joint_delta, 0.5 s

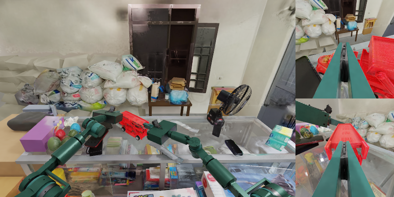R joints -53 89 80 -55 77 28 -70, 717 8 113, 64 75 -15, 76 -65 -1, 0. L joints 24 95 -78 -32 5 29 -15, 856 196 112, 89 -29 -35, -31 -95 -1, 0. Torso joints 152. Base. Camera 46 -1 614, 90 0 -44, 0 -100 0

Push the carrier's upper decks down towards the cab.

R472478492432459510570500 L496501502490490526502500
